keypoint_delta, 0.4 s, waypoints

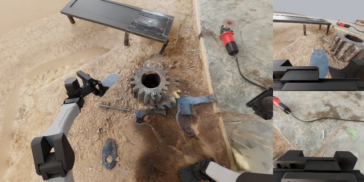R 519 557 180, 48 80 35, 59 0 -81, 36. L -215 691 382, 61 32 73, 79 -12 -61, 72. Camera 764, -1 90 44, 100 1 0

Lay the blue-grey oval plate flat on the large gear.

R500501498496499506502500500 L501441492467501528529487480
